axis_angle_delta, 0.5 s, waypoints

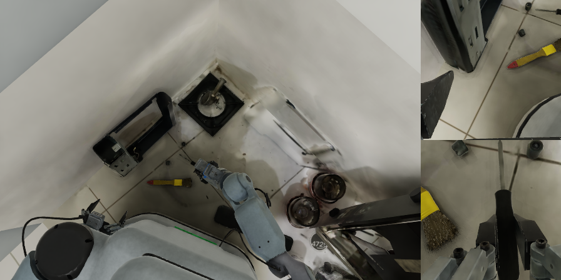R 275 97 54, 10 56 -82, 98 -18 0, 16. L 34 297 266, 70 0 -71, 0 -100 0, 101. Camera 202 10 1358, 15 6 -99, 37 -93 0

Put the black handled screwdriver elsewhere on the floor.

right position: -13.7 -6.8 0.4; rotation: 0.01 -0.01 1.00 24.5; gripper: 0.0
left rotation: 0.28 0.85 0.44 0.1
